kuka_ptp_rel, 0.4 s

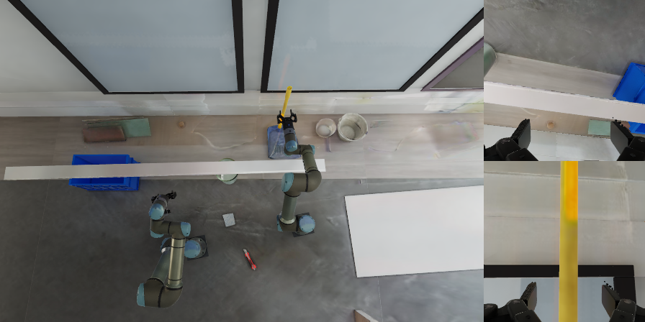R joints 75 -57 99 -211 -83 -1, 817 -449 437, 97 -12 -20, 12 99 0, 74. L joints 72 -126 111 -103 -82 -15, 374 471 555, 48 1 -88, -1 100 1, 88. Camera 9 8 2380, 25 -3 -97, -21 -98 -2

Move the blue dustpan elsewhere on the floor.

R: PTP_REL {A1 0.14, A2 2.37, A3 -3.64, A4 1.24, A5 -0.15, A6 0.00}
R: GRIP(64.5)
